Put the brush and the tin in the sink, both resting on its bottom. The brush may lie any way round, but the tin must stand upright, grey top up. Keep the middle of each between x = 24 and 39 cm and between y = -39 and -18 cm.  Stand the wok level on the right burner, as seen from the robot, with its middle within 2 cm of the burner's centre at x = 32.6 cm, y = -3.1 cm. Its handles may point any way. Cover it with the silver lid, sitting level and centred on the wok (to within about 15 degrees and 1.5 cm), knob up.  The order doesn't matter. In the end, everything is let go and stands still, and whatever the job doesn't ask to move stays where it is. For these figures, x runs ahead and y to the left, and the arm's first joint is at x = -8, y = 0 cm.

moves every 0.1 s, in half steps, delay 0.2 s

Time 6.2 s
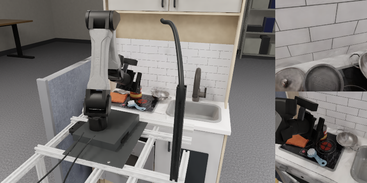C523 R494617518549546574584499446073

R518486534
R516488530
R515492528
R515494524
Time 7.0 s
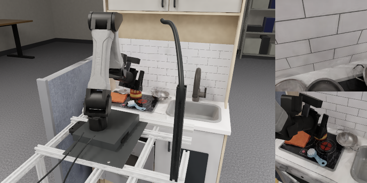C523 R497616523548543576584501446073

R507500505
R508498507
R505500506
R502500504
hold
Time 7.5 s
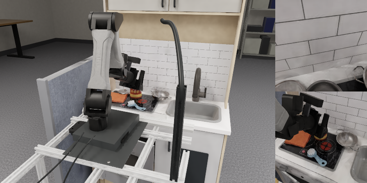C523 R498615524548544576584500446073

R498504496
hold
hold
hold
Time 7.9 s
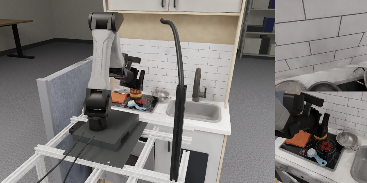C523 R498615524547544576585500447073

hold
R500500500500502500476
R500500500500502500476
R500500500500500500486
R500500500500500500487
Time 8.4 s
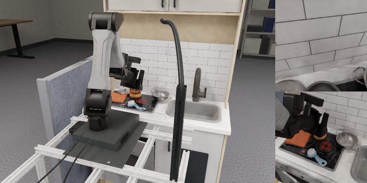C523 R498616524547545576585500448063

R500500500500500500487
R500500500500500500488
R502476499500506500490
R503452496500512500490
R516436478500530500490
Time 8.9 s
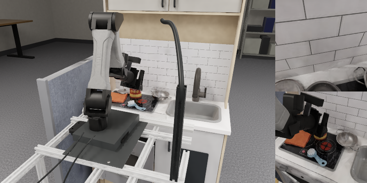C523 R498616524547545576585500448062

R530420462503546501490
R552422435506558499490
R566436409506564499490
R579454384503568501490
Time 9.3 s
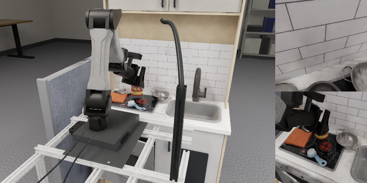C523 R501609520556547568578499437062

R586474367500568500490
R595486358498570501490
R595492362498570501490
R594496377500570500490
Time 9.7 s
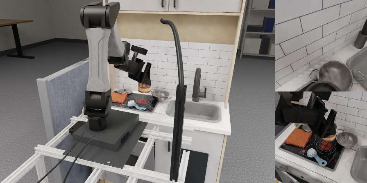C523 R512602507574545549555500417062

R595500388502570499490
R595510405504570498490
R599516426504570495490
R602530454504570495490
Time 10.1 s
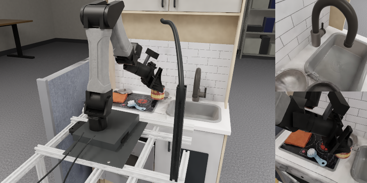C523 R526603490585547523528498404062

R601540468504570495490
R602552483506568495490
R603560489505566493490
R596568498503552494490
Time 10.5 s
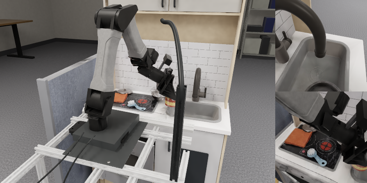C523 R545610482587548489488498401062

R586572500502538495490
R558556499502516495490
R538538500499498494490
R522520504501486493490
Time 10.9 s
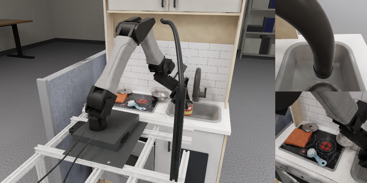C523 R561623483582548468465499407062

R517514511504480491490
R513526511503484494490
R511536512504490495490
R512526514507494496490
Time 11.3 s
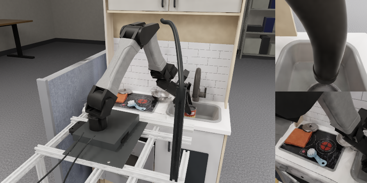C523 R564627482583546470467497406062

R507514510505496497490
R508500507507498496490
R508496507507498496490
R505498504505500497490
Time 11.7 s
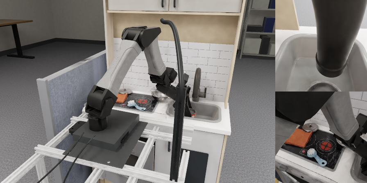C523 R564632483585546473471497404062

R504498503
R503500501504500498514
R503500501502500499512
R500500500502500499511
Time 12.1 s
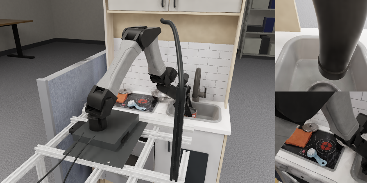C523 R565631484585546474471499404062

hold
hold
hold
hold
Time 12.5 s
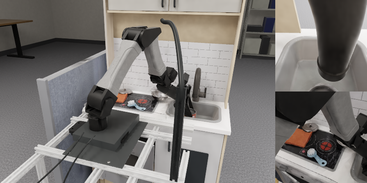C523 R565631484586545475471501404075

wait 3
R492472502
R486444503
R478414505499498503500
R475386508502500504500
R449388511509502513500
R418406507511506526500
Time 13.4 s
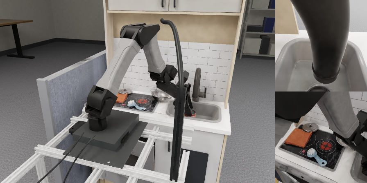C523 R564626482585546473471498404075

R383438500512512536500
R360462492511516544500
R345486484513520547467
R338498479513522547467
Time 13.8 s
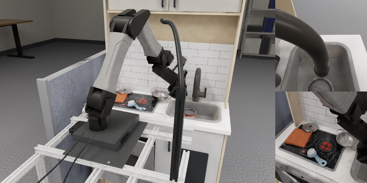C523 R554612485579556475469502405075

R338502483517524545481
R338504487519522544500
R340508496519520544500
R342508504519518544500
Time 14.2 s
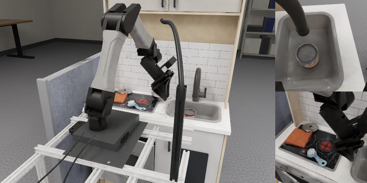C523 R534612484565571474462500407038

R366506511518516538500
R386500514517514532500
R429494510513512520500
R461488507510510511500
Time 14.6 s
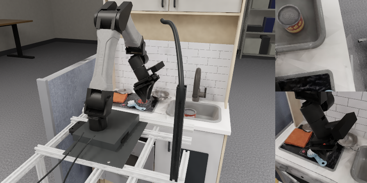C523 R509616484545586476456498410042

R484486504507506505500
R492484502505504502500
R494484501
R496484500
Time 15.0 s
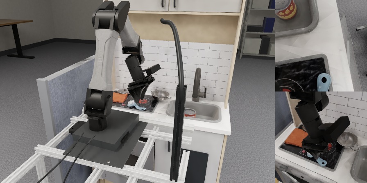C523 R503616485538590477453498412042

R496486502
R497492499
hold
hold
